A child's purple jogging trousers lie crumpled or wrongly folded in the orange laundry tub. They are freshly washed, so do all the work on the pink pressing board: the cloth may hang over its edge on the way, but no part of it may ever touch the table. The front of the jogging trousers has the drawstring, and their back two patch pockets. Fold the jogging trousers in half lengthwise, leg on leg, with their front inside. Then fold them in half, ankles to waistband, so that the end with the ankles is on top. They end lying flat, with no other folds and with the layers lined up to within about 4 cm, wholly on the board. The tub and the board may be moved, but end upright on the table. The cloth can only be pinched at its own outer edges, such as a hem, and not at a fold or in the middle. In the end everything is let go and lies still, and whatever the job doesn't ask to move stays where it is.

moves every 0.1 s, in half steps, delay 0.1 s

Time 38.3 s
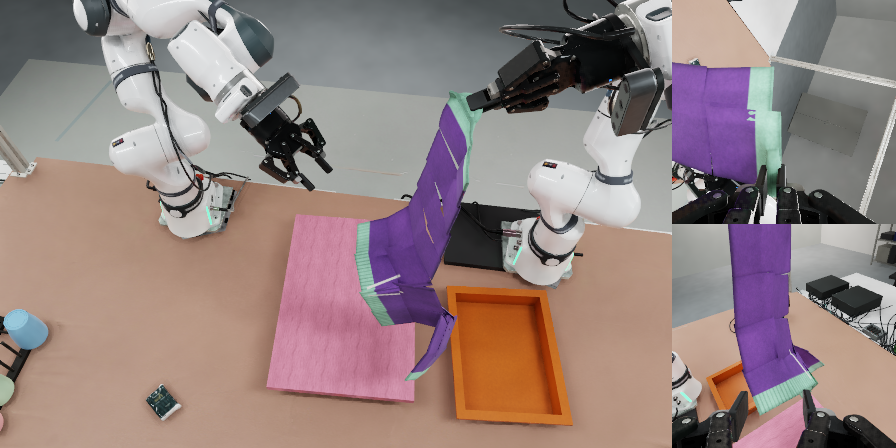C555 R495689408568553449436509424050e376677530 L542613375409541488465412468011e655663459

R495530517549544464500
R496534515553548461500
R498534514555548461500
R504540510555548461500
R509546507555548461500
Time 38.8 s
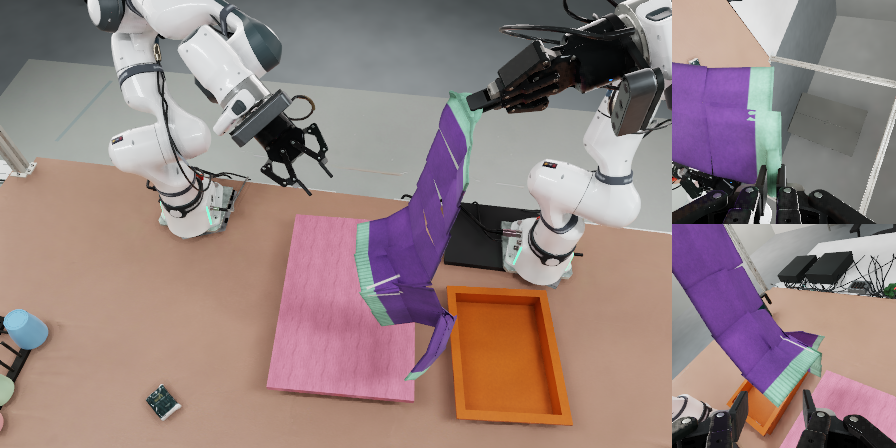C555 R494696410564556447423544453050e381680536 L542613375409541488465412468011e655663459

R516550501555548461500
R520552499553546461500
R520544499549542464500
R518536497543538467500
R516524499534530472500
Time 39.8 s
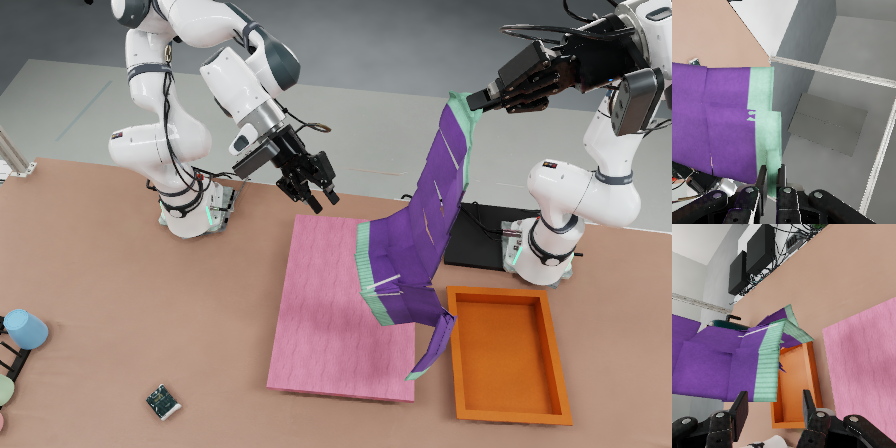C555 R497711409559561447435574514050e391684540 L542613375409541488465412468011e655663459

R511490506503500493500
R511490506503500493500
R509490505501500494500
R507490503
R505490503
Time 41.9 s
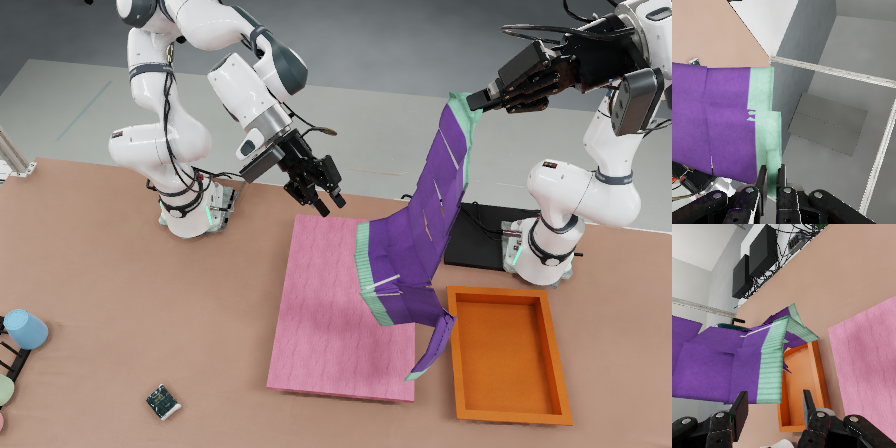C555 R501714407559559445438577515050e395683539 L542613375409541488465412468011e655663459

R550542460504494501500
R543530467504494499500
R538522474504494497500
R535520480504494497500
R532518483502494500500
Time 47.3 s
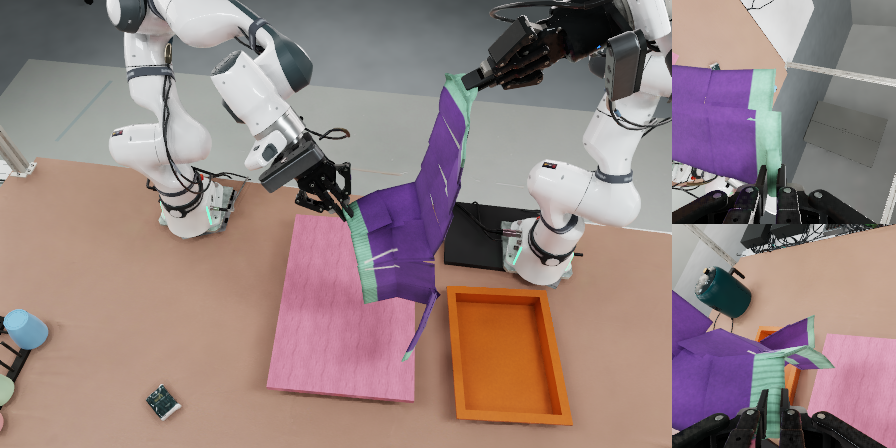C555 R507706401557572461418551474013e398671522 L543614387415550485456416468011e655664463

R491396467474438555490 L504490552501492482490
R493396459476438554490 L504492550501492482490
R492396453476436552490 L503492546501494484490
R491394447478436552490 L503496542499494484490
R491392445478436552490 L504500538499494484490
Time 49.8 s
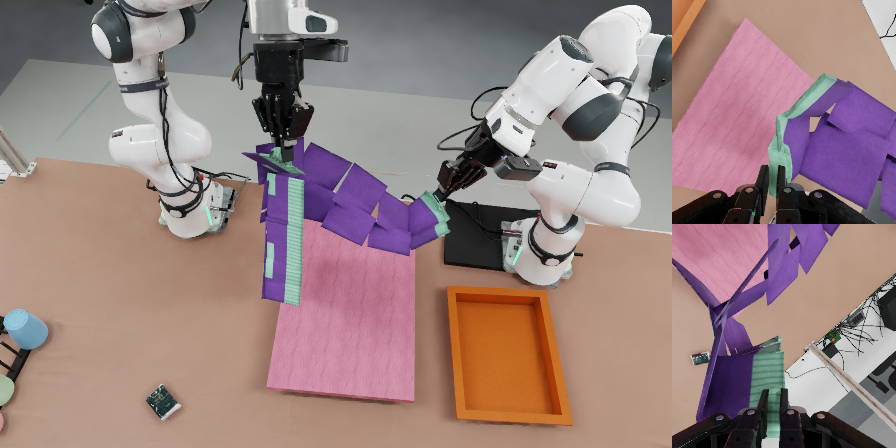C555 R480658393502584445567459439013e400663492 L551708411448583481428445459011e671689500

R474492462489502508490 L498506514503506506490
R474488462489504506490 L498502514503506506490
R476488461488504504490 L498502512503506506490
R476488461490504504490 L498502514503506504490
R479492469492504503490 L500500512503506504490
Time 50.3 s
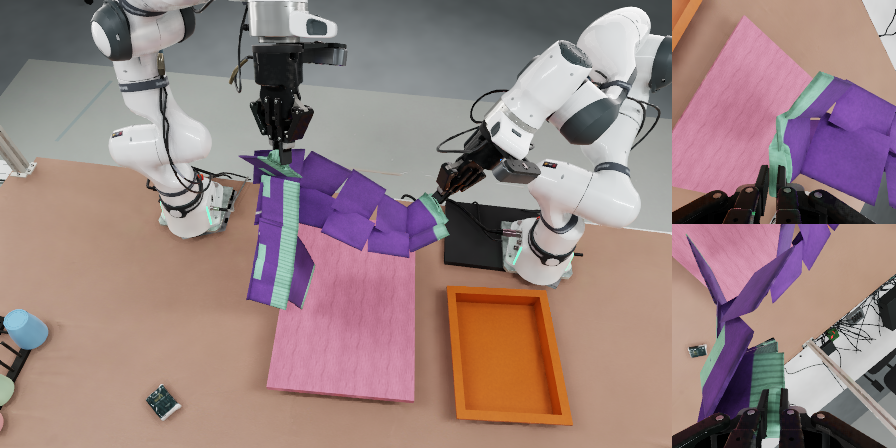C555 R478659391500582443569459441013e400663493 L551709412447582481428444459011e672690501

R487494480494502503490 L502500510
R494496491 L503500506
R499498496 L504500501
R500498500
hold
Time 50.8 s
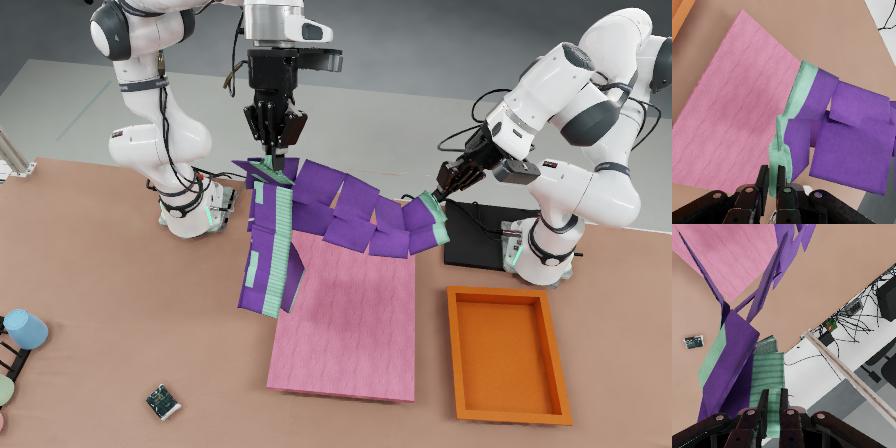C555 R476658388498581441569458441013e399663493 L551709413445582483428443460011e673691501

hold
hold
hold
hold
hold
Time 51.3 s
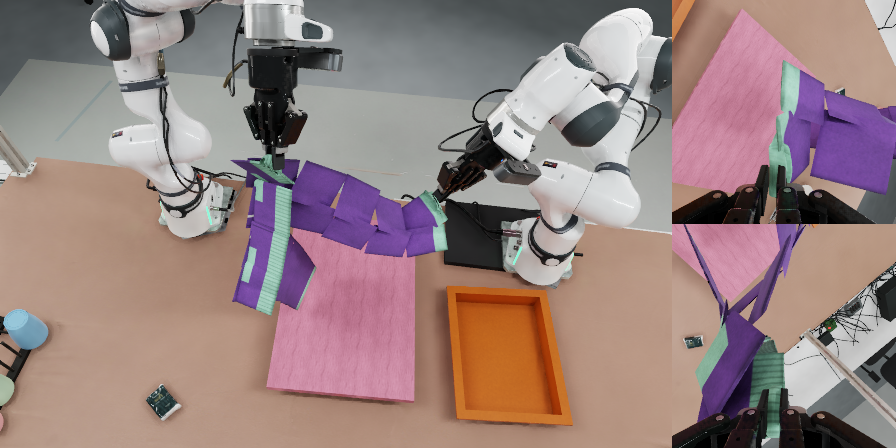C555 R476658388498581441569458441013e399663494 L551709413445582483428443460011e673691501

hold
L498498502500500500540
L498498502500500500540
L498498502500500500540
R504504501 L498496500500498500540
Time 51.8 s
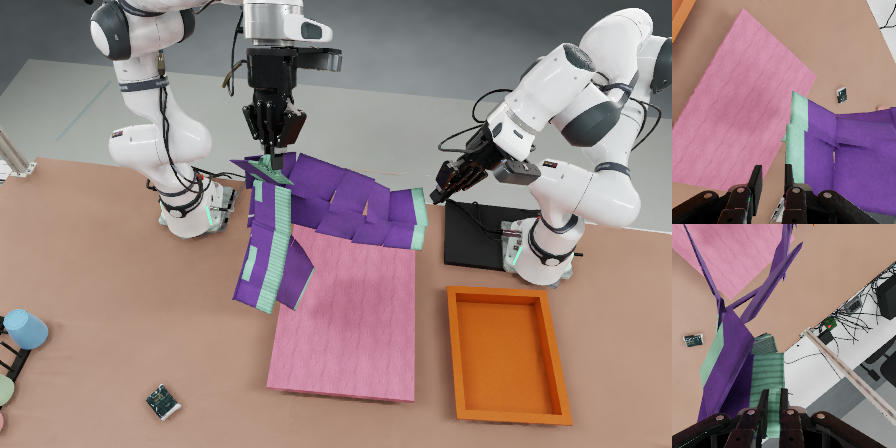C555 R476657388498580440569458441013e399663494 L551710413445582483428444460028e673691501

R507506503 L496494499500498500540
R509506503 L496494499500498500528
R509506503 L496494499500498500516
R509506503 L496494499
R509504503 L496494499
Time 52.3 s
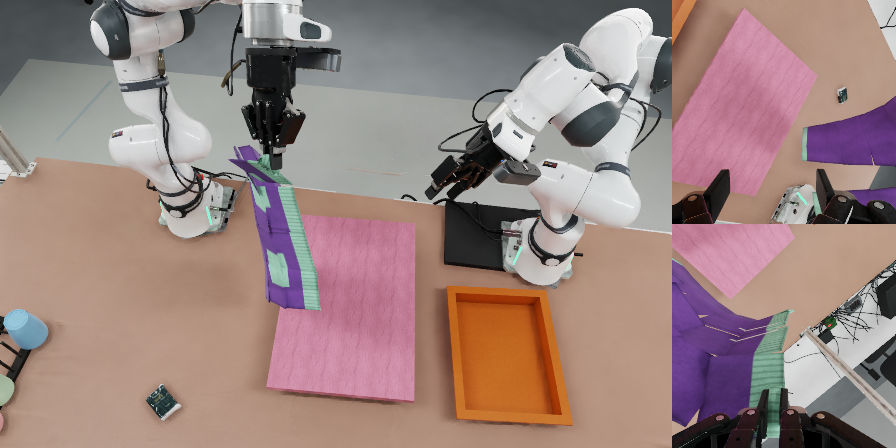C555 R475657388498580440569458441013e399663494 L551710413445582483428444460074e673691501

R509504503 L496496499
R507502503 L498496498
R506502501
R504502501
R504502501
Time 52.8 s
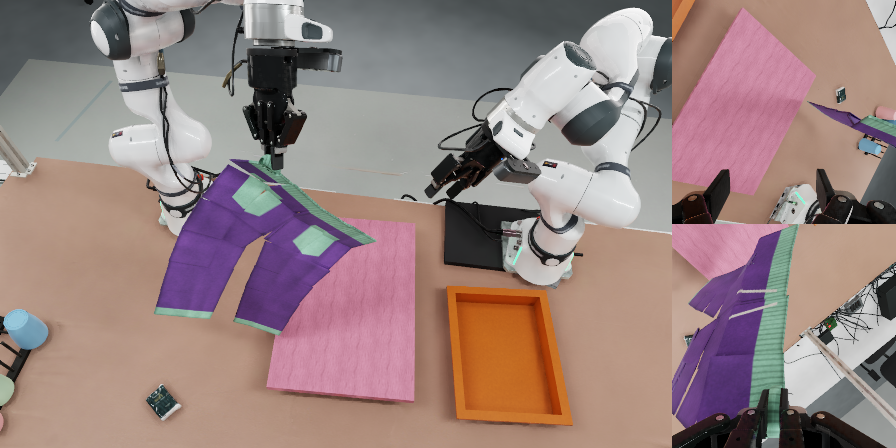C555 R476657388498580440570459441013e399663494 L551709413445582483428443460074e673691501

hold
hold
hold
L512480502
L528460508
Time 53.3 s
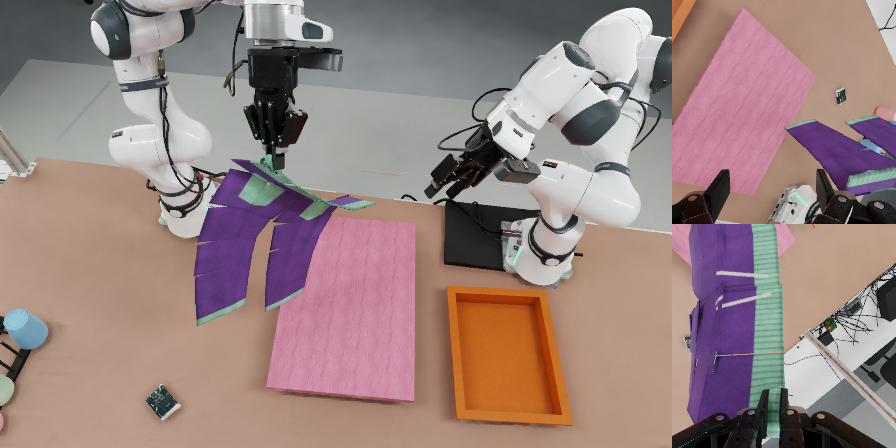C555 R476658388498581441570458441013e399663494 L551709413445582483428443459074e673691501

L540436510490510500500
L552420510480518499500
L548428509461536498500
L540444510447550496500
L530462513438560494500
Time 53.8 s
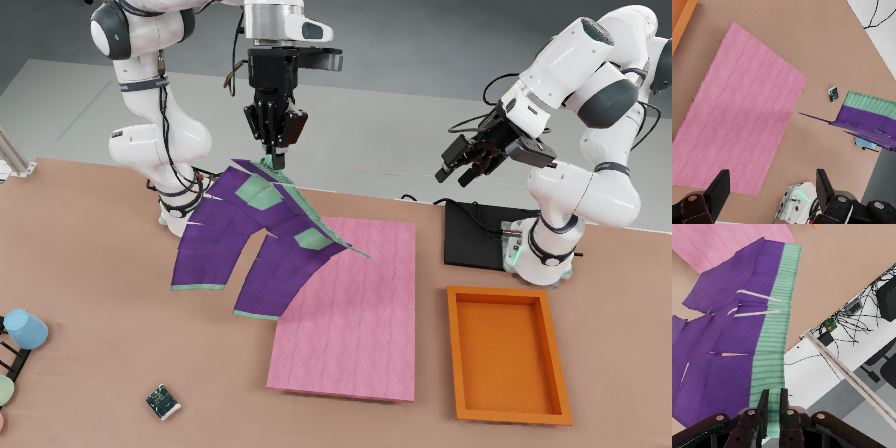C555 R476658389498581441570458441013e399663494 L555697414444581480425441472074e674692501

L524470510434564494500
L519472507431566497500
L519476503431568497500
L521480503431568497500
L523480502431568497500
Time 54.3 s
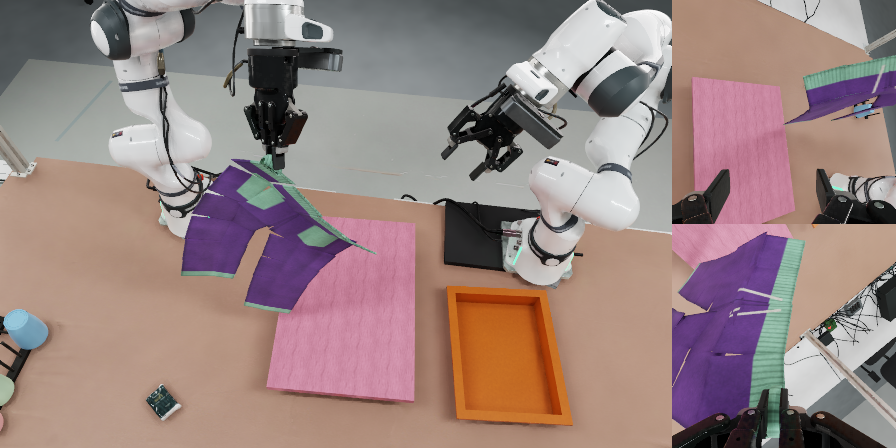C555 R476658389498581441569458441013e399663494 L557689415439573471421444526074e684695499

L521480503431568497500
L521478505431568497500
L519480505431568497500
L517480507431568497500
L515482508437562498500
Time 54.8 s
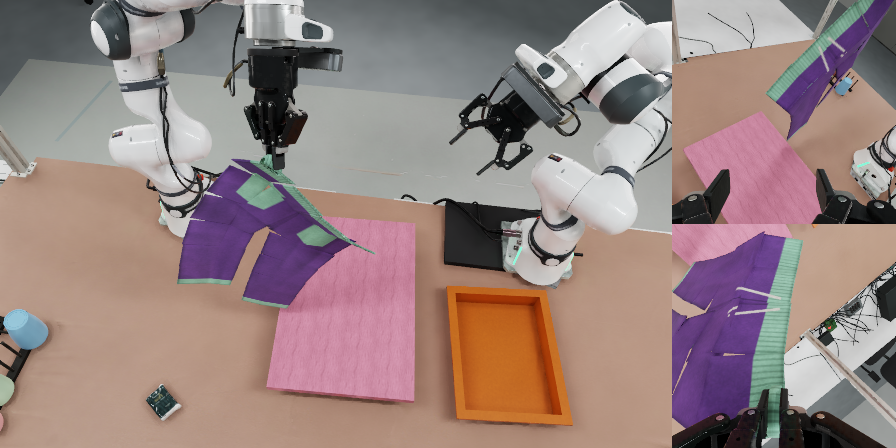C555 R476658389498581441569458441013e399663494 L559683415429563470440468574074e696699492

L515486508441558499500
L513492506453548499500
L511496506462538500500
L509502505474526502500
L507506505482516503500
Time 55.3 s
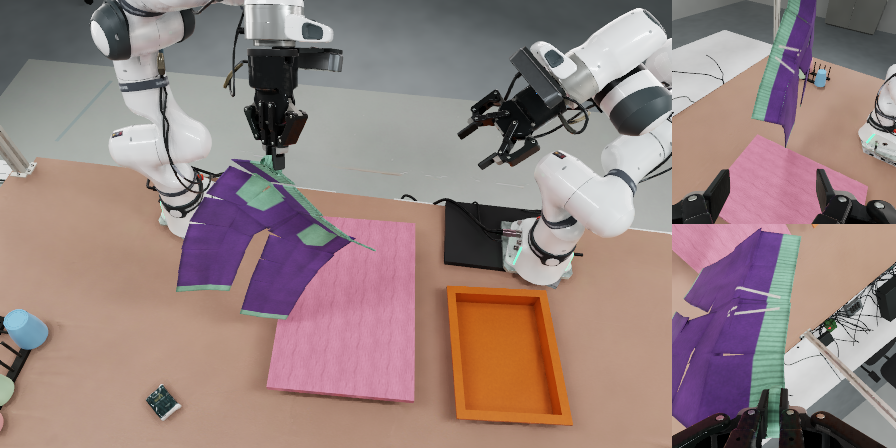C555 R476658388498581441569458441013e399663494 L561679416422557474465494593074e705700483

L507510503488510502500
L508510501490508502500
L506510501492506503500
L507510503492506503500
L507510503494506503500
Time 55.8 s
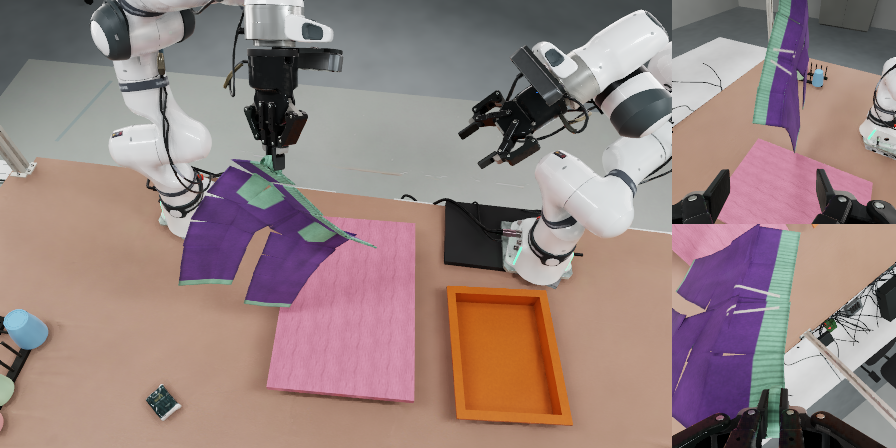C555 R476658388498581441569458441012e399663494 L561679416421556474468499595074e706701481

L507508505496506503500
L505504503
hold
hold
L497496496
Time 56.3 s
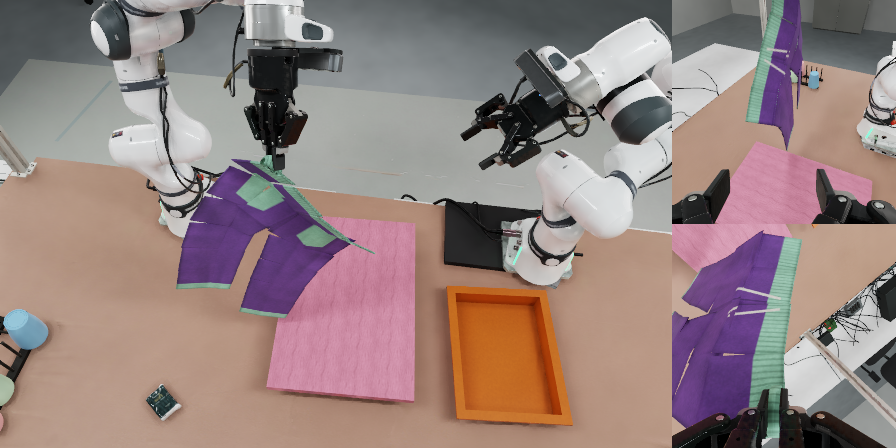C555 R476658388498581441569458441012e399663494 L562680417419554476471500596074e709703479

L497496496
L497496496
L497496496
L497496496
L497496496
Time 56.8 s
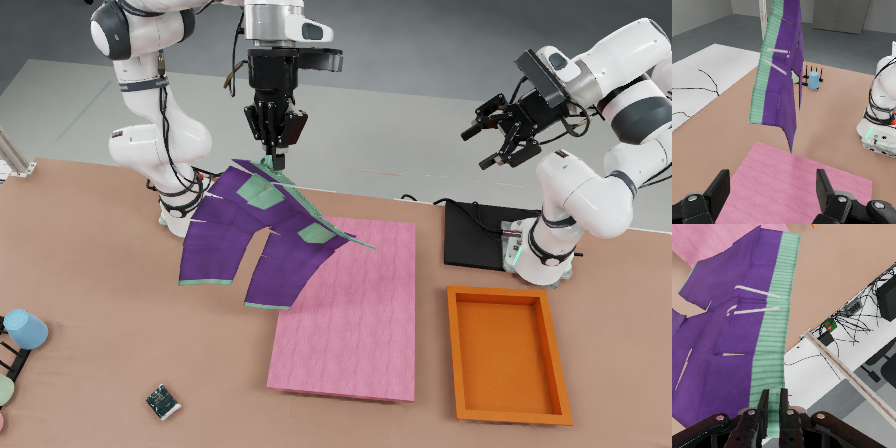C555 R476658388498581441569458441012e399663494 L562680417419554476471500596074e710703479

L497496496
L497496496
L497498496
L497498496
L496500499
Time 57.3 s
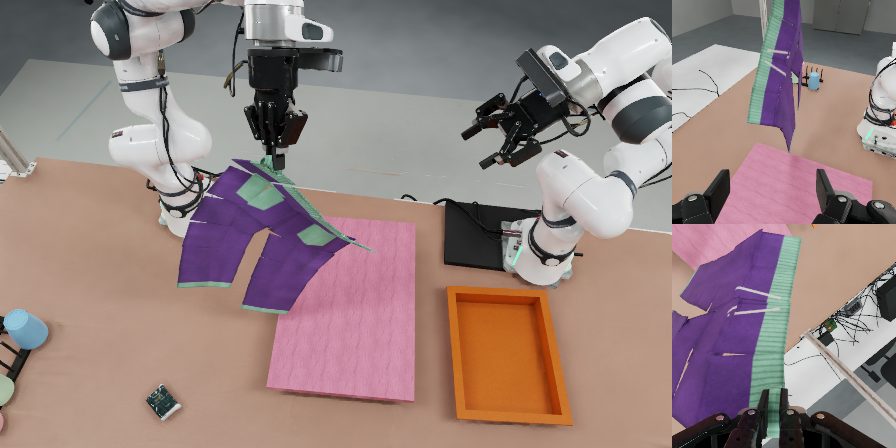C555 R476658388498581441569458441012e399663494 L562680416419554475471500596074e709703479

hold
hold
hold
hold
hold
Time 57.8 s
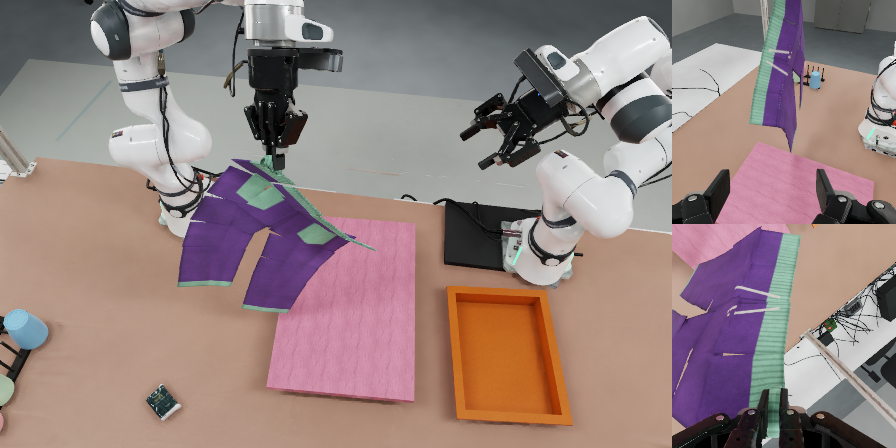C555 R476658388498581441569458441012e399663494 L561680416420554475471500596074e709702480

hold
hold
hold
hold
hold
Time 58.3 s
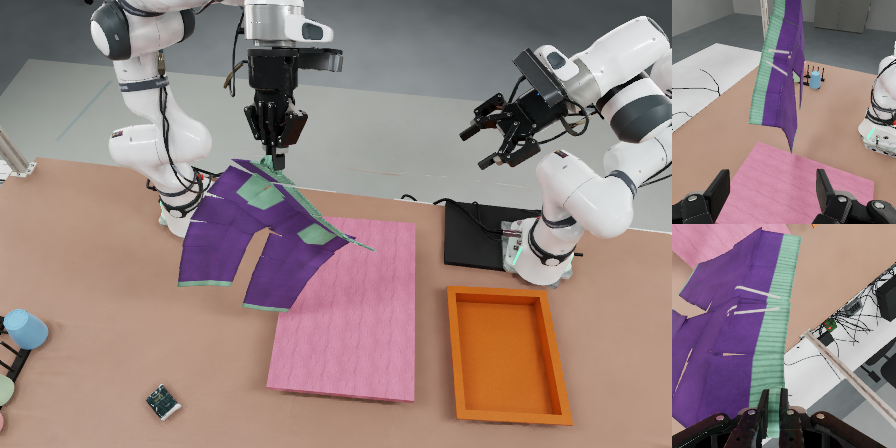C555 R476658388498581441569458441012e399663494 L561680416420554475471500596074e709702480

hold
hold
hold
hold
hold
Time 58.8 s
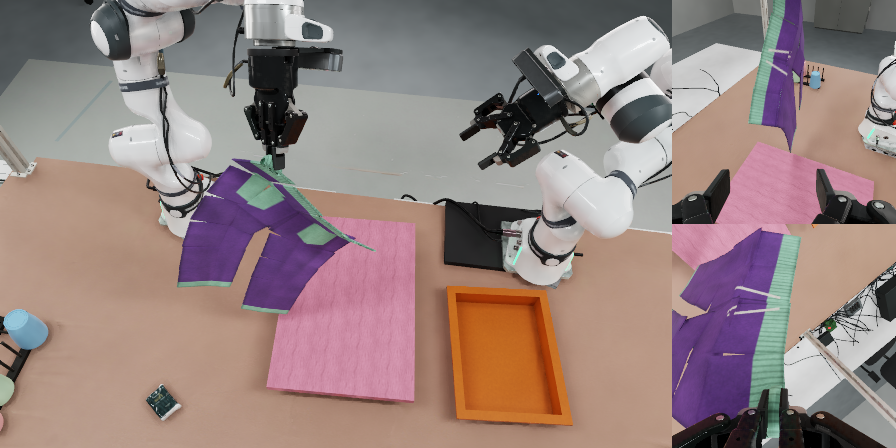C555 R476658388498581441569458441012e399663494 L561680416420554475471500596074e709702480

hold
hold
hold
hold
hold
hold
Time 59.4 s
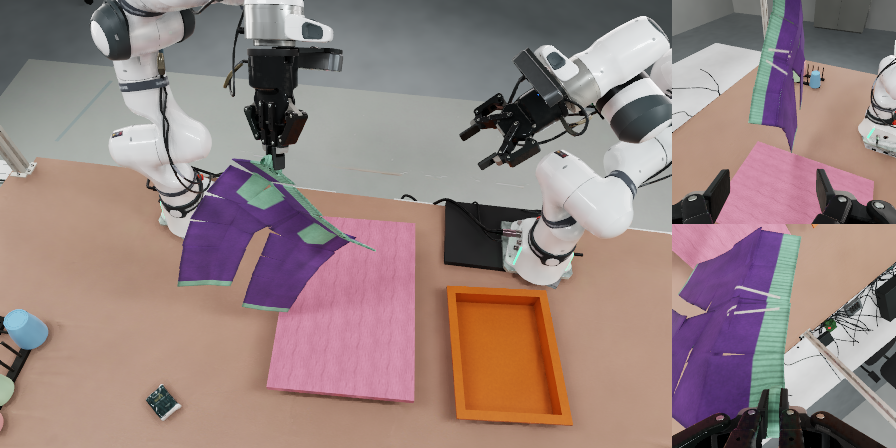C555 R476658388498581441569458441012e399663494 L561680416420554475471500596074e709702480

hold
hold
hold
hold
hold
hold
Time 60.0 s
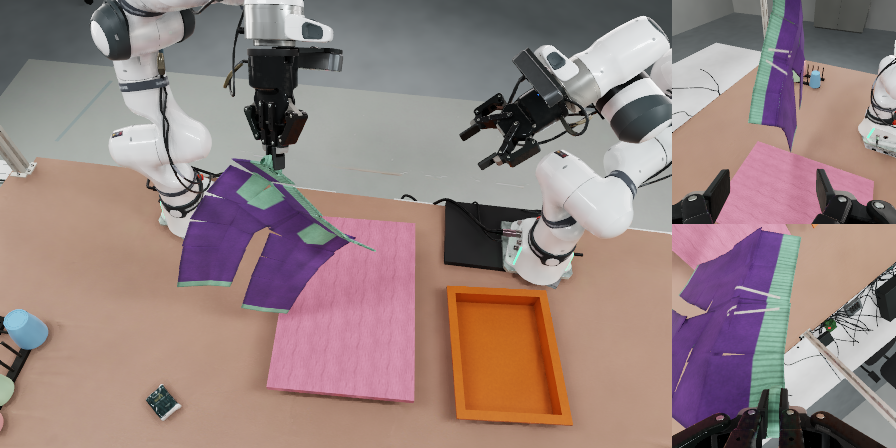C555 R476658388498581441569458441012e399663494 L561680416420554475471500596074e709702480

hold
hold
hold
hold
hold
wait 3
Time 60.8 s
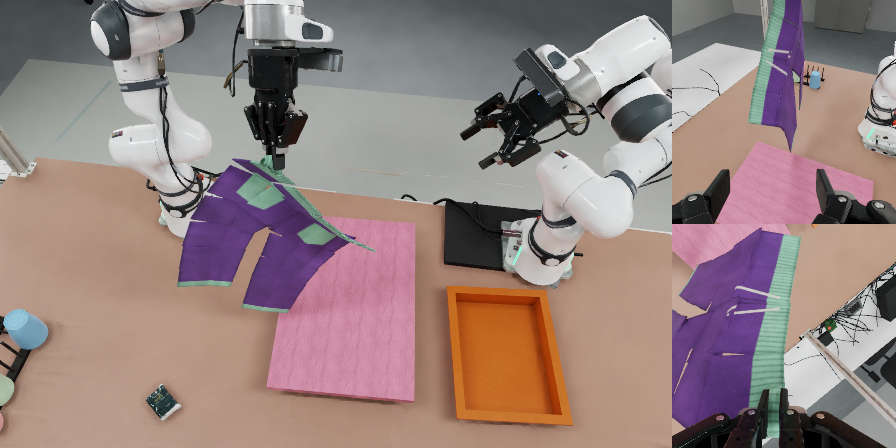C555 R476658388498581441569458441012e399663494 L561680416420554475470500596074e709702479

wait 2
L489510482505508503495
L478520465509516507495
L454538428518532513495
L429552400526548520500
L400568382532562523500
L375580378536570525500
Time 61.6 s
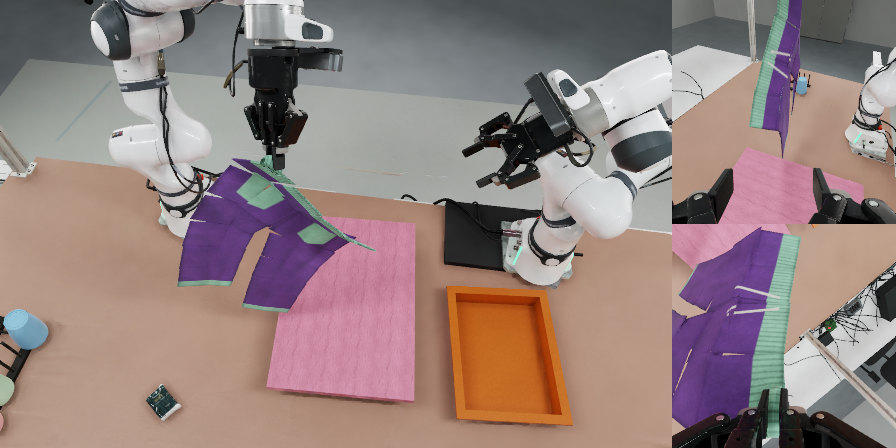C555 R476658388498581441569458441012e399663494 L560683406414550489482490598070e710699469

L354584386534570525500
L345578389532566523500
L350562400526556522500
L364548408521548519500
L391532428514538514500
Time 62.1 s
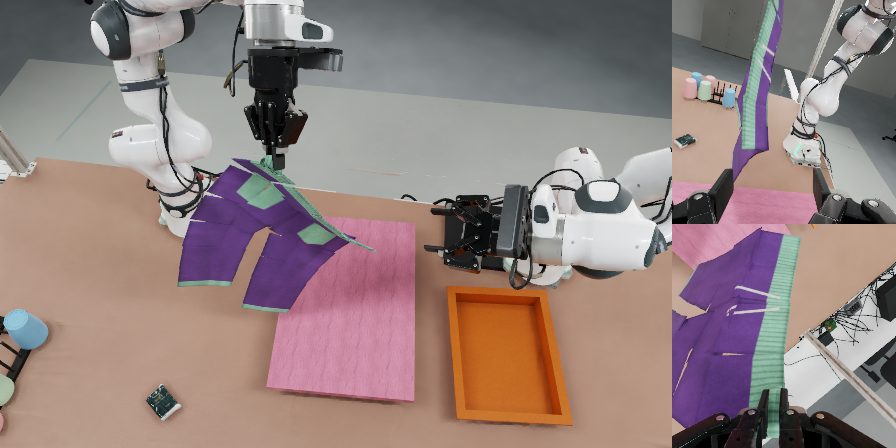C555 R476658388498581441569458441012e399663494 L539700386413532537526466591070e703688420

L416520441510530513500
L445506462501518508500
L466498477497508505500
L480496489494502503500
L485498496492500501500
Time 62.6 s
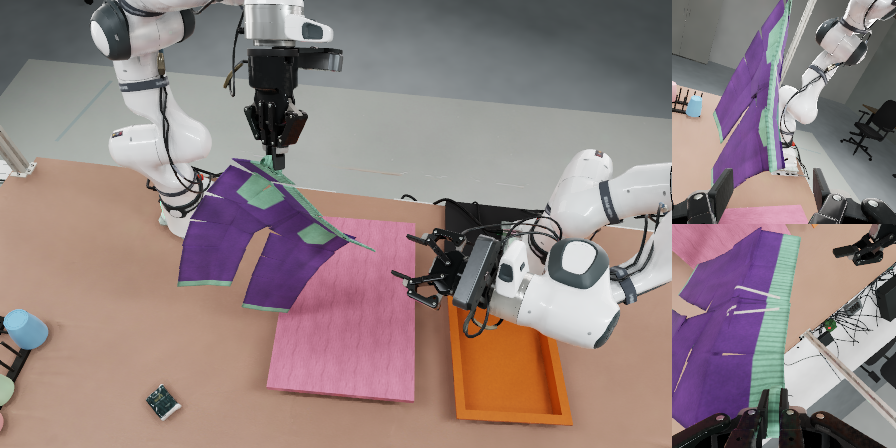C555 R476658388498581441569458441012e399663494 L528704377418522552542460582070e690689398

L486502498492500501500
L486502498492500499500
L486502498494500499500
L488502498
L490502500
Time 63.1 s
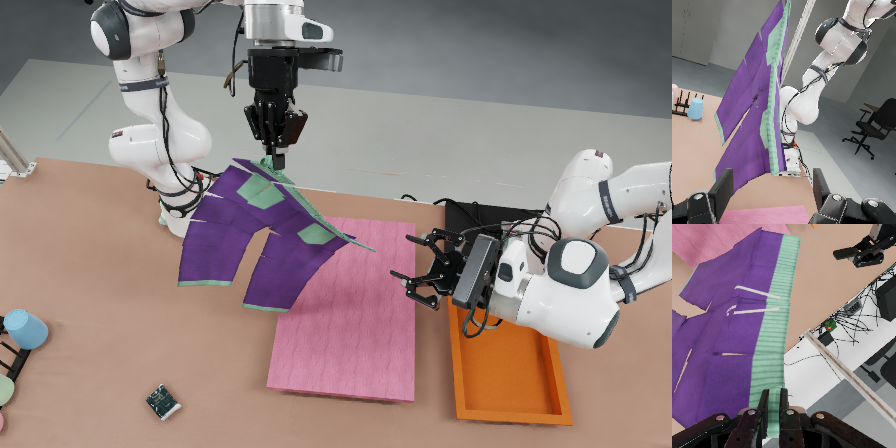C555 R476658388498581441569458441012e399663494 L528704377418523552542462583070e689688399

L494500501
hold
hold
hold
hold
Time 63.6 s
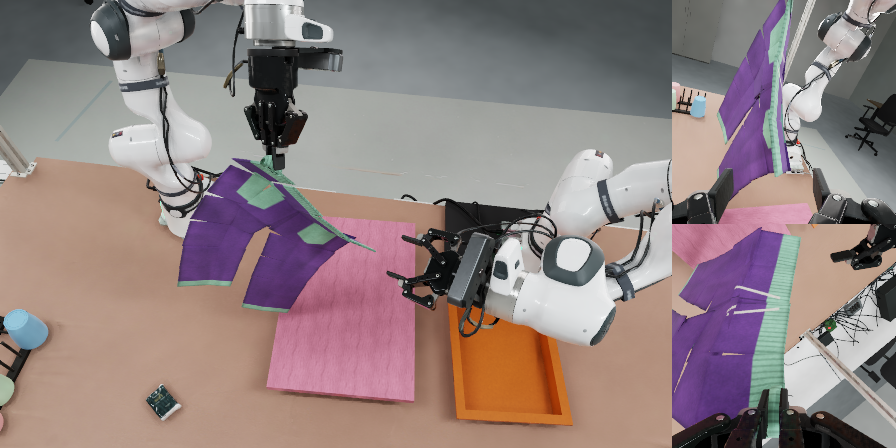C555 R476658388498581441569458441012e399663494 L526704377418524552541463583070e687686399

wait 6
L495500505
L485504510
L469510521
L452514530
L441518534
L437524534
L444526527
L453526520496496499500
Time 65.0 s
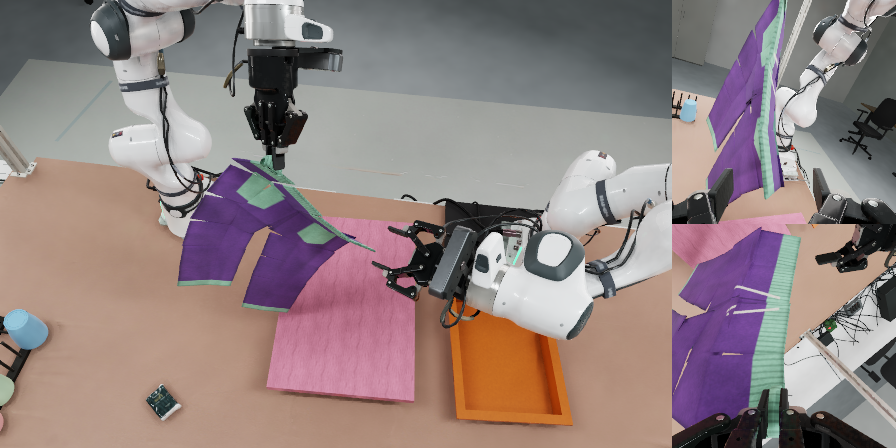C555 R476658388498581441569458441012e399663494 L519705383419522554544462581070e683687396

L463524510493496497500
L471522507493496497500
L474520502493496497500
L476520500493494497500
L479520497493494497500
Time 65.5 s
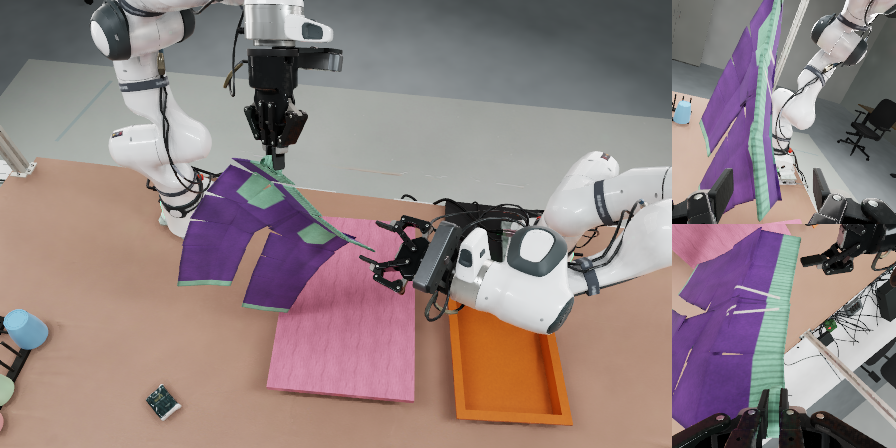C555 R476658388498581441569458441012e399663494 L514706386419521555545462581070e680687393

L483518495493494497500
L487518494493494495500
L489518494493494495500
L489518494493494495500
L489518496493496497500
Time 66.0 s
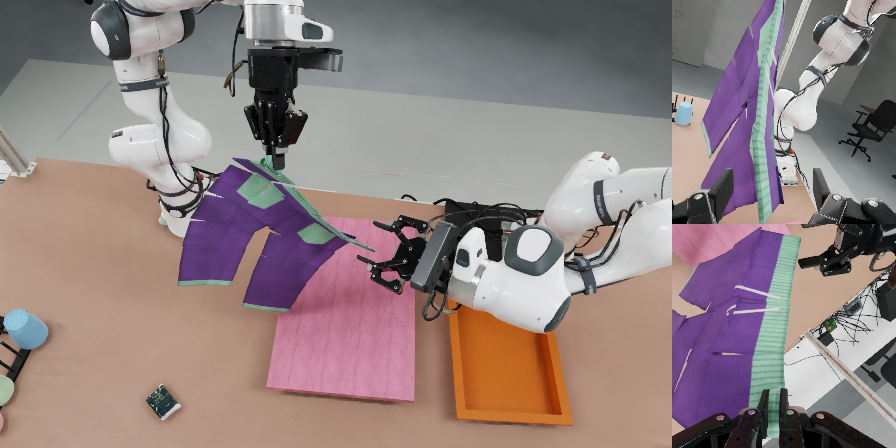C555 R476658388498581441569458441012e399663494 L513706386418521554544462581070e679687393

L493514497495498497500
L496508499
hold
L502496498
L504494497
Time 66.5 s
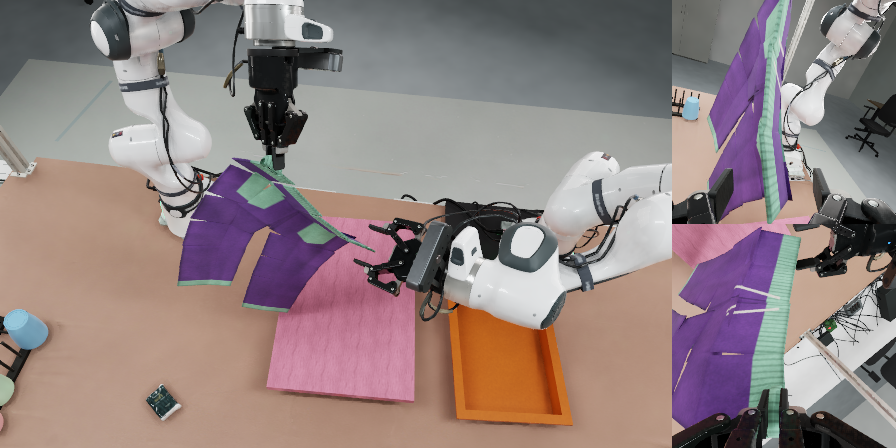C555 R476658388498581441569458441012e399663494 L511709386418524552542463583070e677684394

L504494497
L504494497
L504494497
L504494497
L504494499
L504496501
L502496502
L503496504
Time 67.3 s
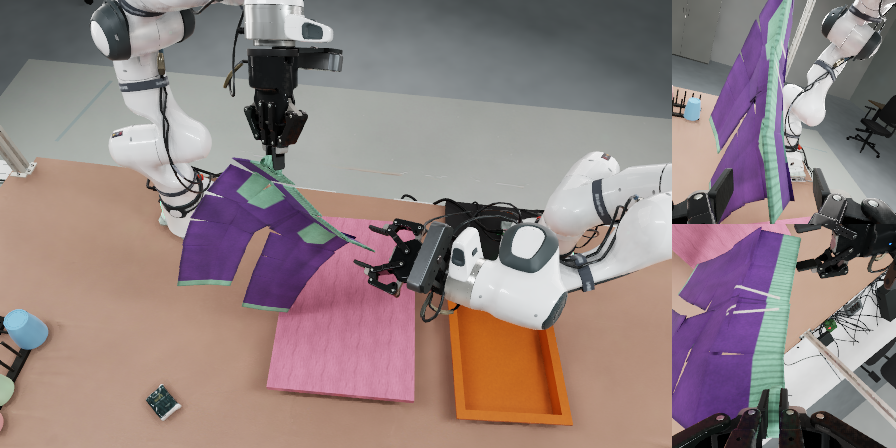C555 R476658388498581441569458441012e399663494 L511709385418524551541464583070e677684394

L503496504500502502460
L503498504500502502460
L503498504500502502460
L503498504500502502460
L503498504500500500462
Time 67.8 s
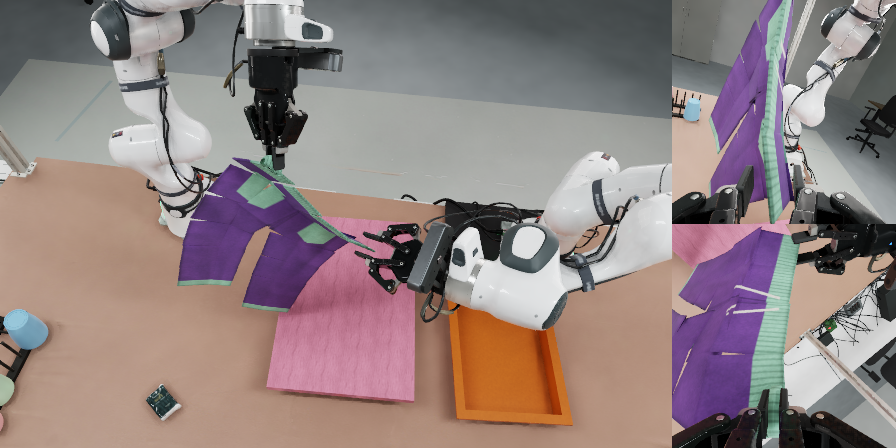C555 R476658388498581441569458441012e399663494 L512708385418524552542464583032e677685394

L501500504500500500473
L501502504500500500487
L501502504500500500488
L501502504500500500488
hold
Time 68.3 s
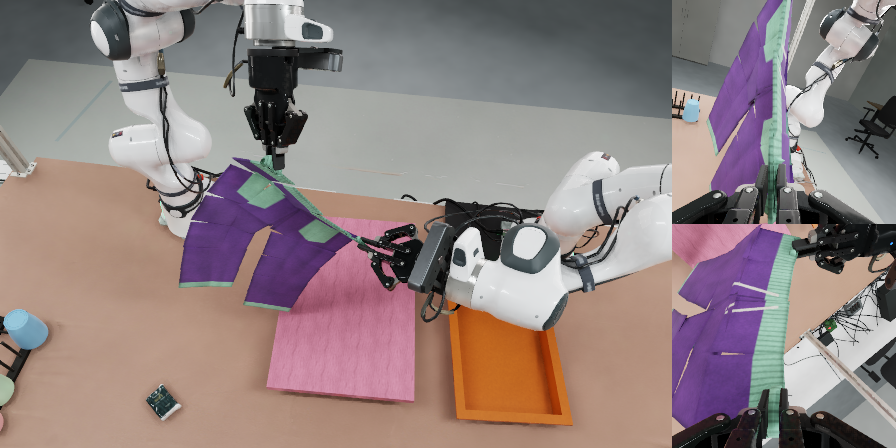C555 R476658388498581441569458441012e399663494 L512708385418524552542464583012e678685394

hold
hold
hold
hold
hold
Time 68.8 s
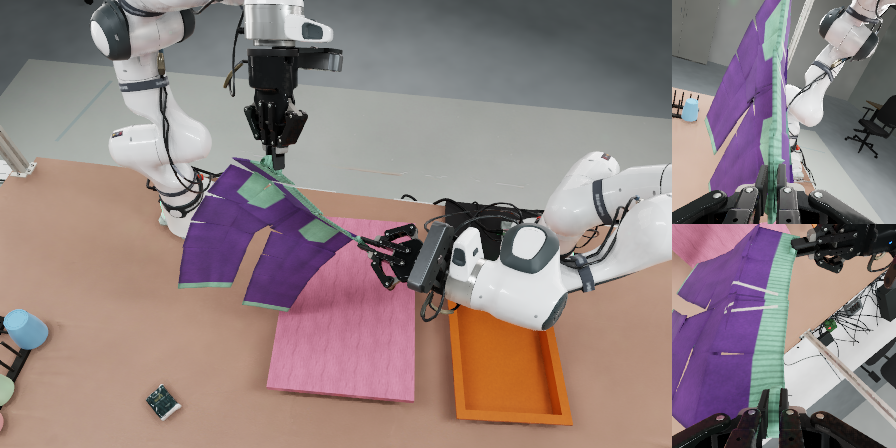C555 R476658388498581441569458441012e399663494 L512708386418524552542463583012e678685394

hold
hold
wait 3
R499502516501502496490 L506496513499500494490
R499504533502504489490 L511492529498500490490
R496510565503506481490 L524484559499500480490
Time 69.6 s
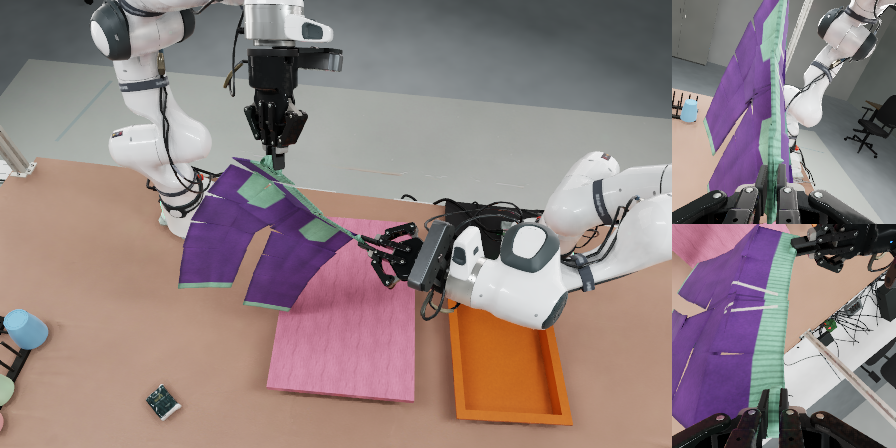C555 R477658389499581441569458441012e399663495 L512708387418523552543464583012e678685395

R489512597502510473490 L534482584498500472490
R481518624501516465490 L543484605496500462490
R476526640498520462490 L547492614493500455490
R470534644498522460490 L545504614490500449490
R468542641498524460490 L540510611490500447490
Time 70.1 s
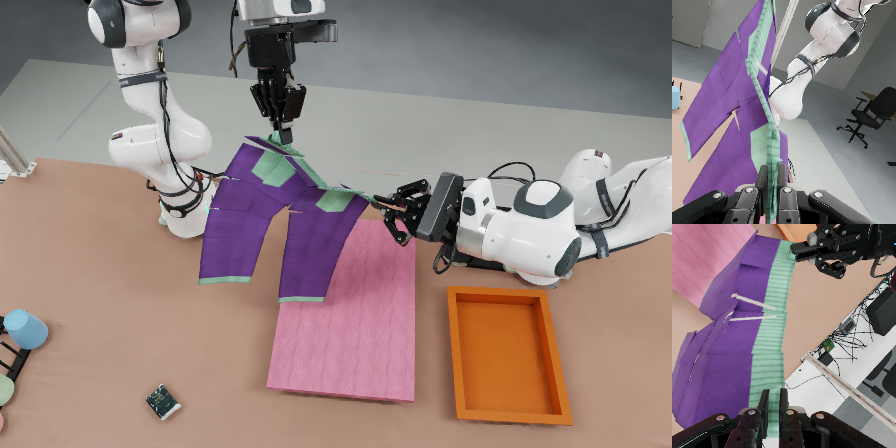C555 R479658406511583446560451437012e394665506 L520698406422532554541460582012e685680406

R468550639500524460490 L536512610491500447490
R471554634501524457490 L533510608491498447490
R474558632501522455490 L533510606492498449490
R476560629501522453490 L531506604492498449490
R476562627501522453490 L529502603492498449490
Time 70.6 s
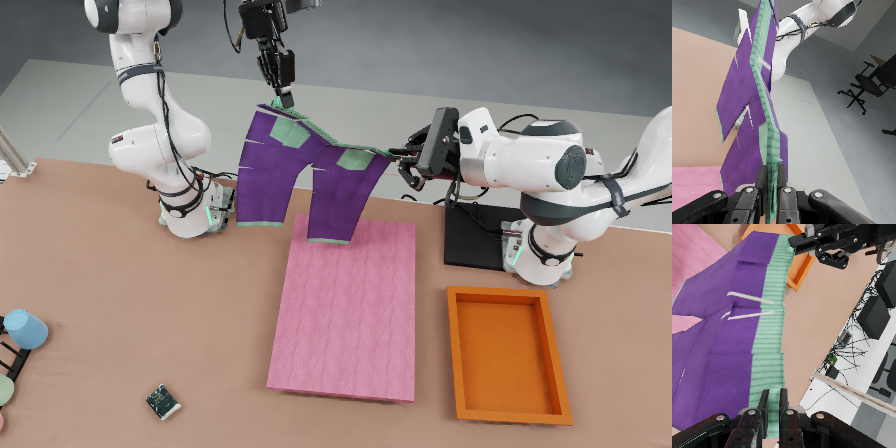C555 R479663432525580446542441431012e382675528 L528693431434552555532454583012e689675422

R478564627503524453490 L527498603492496449490
R479566625503522453490 L520498600492496449490
R483568620503522453490 L515500597492496449490
R486572616501522453490 L509502594492496449490
R490574613501522453490 L504504590490496449490
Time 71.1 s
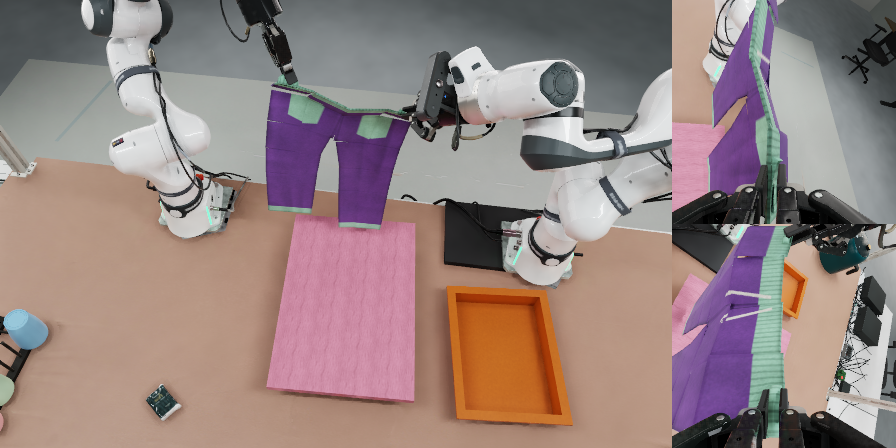C555 R479672459539575446520436426012e370691544 L537688456449567555524450583012e688673430

R489570597501522457490 L498504579490496453490
R489564583500522460490 L495506570489494457490
R487552559501518465490 L489508548490494463490
R488540538499516470490 L489510532491494467490
R486528512500512476490 L485512506492494475490
